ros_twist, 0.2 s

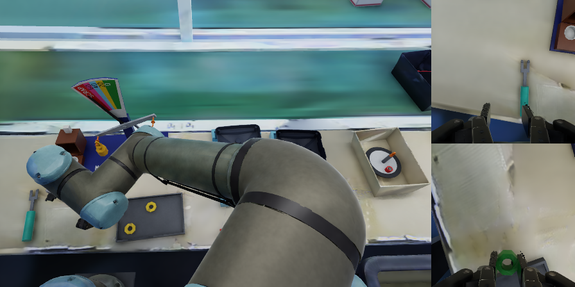R 235 294 46, 0 0 -100, 96 -28 0, 27. L 241 585 199, 0 0 -100, 19 -98 0, 43. Camera 4 1 799, 53 -5 -85, -3 -100 4

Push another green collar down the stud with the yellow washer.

right_twist: {linear: {x: 0.087, y: -0.264, z: 0.066}, angular: {x: 0.00, y: 0.00, z: -0.81}}
right_gripper: {position: 0.000}
left_twist: {linear: {x: 0.000, y: 0.000, z: 0.000}, angular: {x: 0.00, y: 0.00, z: 0.00}}
left_gripper: {position: 0.042}
